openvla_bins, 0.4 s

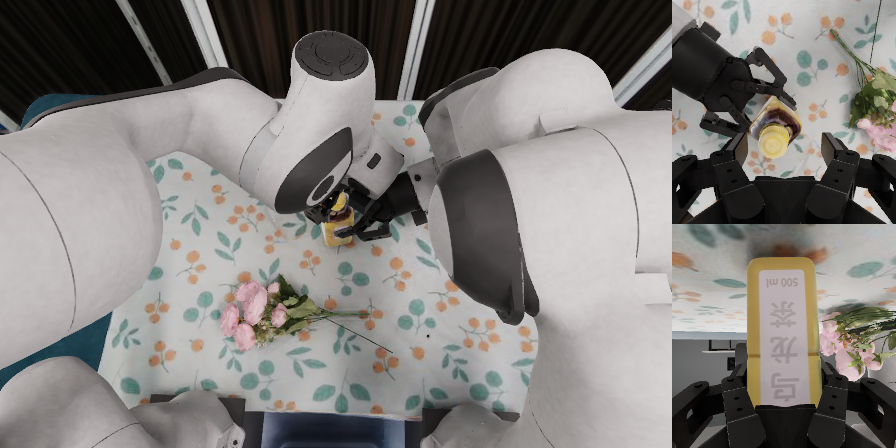R 5 -12 821, -91 34 24, 24 91 -35, 52. L 2 -41 698, 2 35 93, -59 76 -28, 66. Camera 859, -1 -36 -93

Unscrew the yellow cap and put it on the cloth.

128 128 128 128 128 128 37 128 130 136 128 128 129 197
